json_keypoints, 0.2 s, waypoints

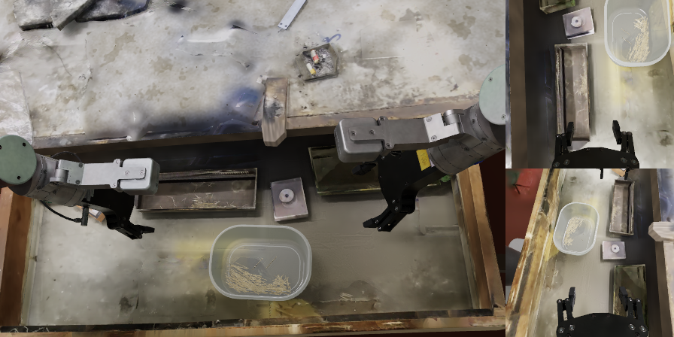R 393 -30 139, -11 59 -80, 98 18 0, 70. L 397 312 69, 9 -42 -90, -100 -2 -9, 64. Camera 145 1 845, 37 17 -91, 6 -99 -16
{"right": {"points": [406.3, -101.1, 234.5, 349.3, -37.8, 138.8, 437.7, -22.0, 138.7]}, "left": {"points": [386.7, 362.0, 177.3, 355.5, 310.9, 65.1, 439.4, 312.5, 72.7]}}

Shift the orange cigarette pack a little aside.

{"right": {"points": [404.6, -99.9, 234.8, 348.6, -36.9, 138.3, 437.3, -21.7, 138.7]}, "left": {"points": [382.4, 381.5, 197.3, 349.5, 330.6, 84.4, 439.1, 332.6, 93.4]}}
